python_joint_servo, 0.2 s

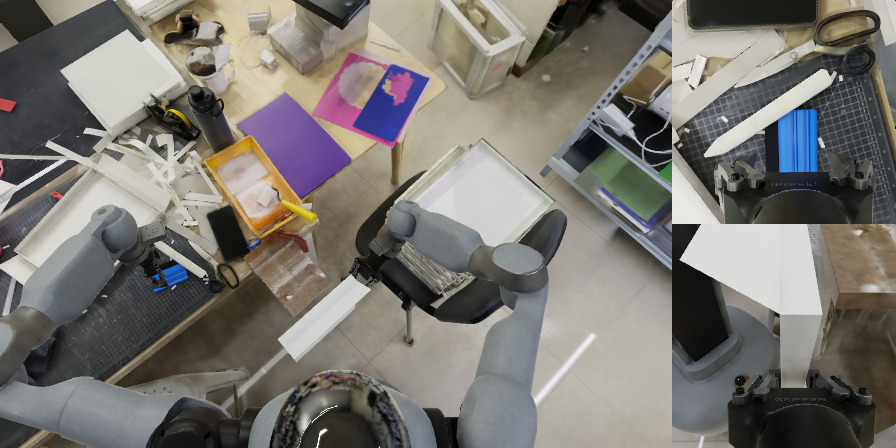R joints -1 67 -77 60 28 23 -65, 371 -18 -73, -47 50 -73, 74 68 -1, 28. L joints 142 13 -77 -88 -22 32 58, 401 494 37, 0 0 -100, -91 -41 0, 86. Camera 44 -4 1236, 38 2 -92, 1 -100 -2
right.servo_j([-0.026, 1.174, -1.348, 1.044, 0.492, 0.401, -1.126])
right.gripper.move(0.028)
left.servo_j([2.472, 0.230, -1.338, -1.541, -0.388, 0.557, 1.019])
left.gripper.move(0.086)

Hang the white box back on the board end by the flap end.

right.servo_j([-0.022, 1.173, -1.352, 1.046, 0.495, 0.403, -1.123])
right.gripper.move(0.000)
left.servo_j([2.472, 0.231, -1.338, -1.540, -0.388, 0.553, 1.020])
